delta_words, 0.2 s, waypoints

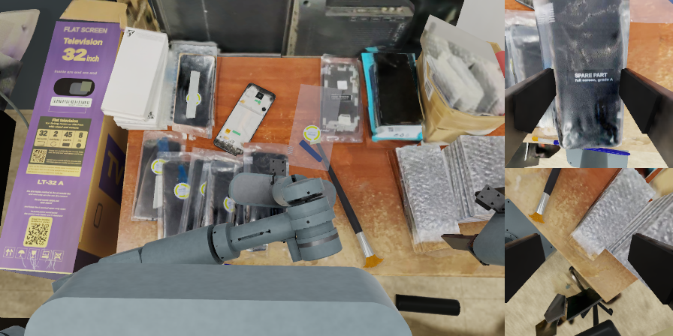R 353 772 152, -19 97 17, 67 0 74, 88. L 29 866 218, -11 97 22, 99 12 -6, 68. Camera 927, 0 95 30, 100 0 0

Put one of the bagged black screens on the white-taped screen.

R right 1 tipaway 0 open 1 L left 20 away 40 tipaway 0 close 11
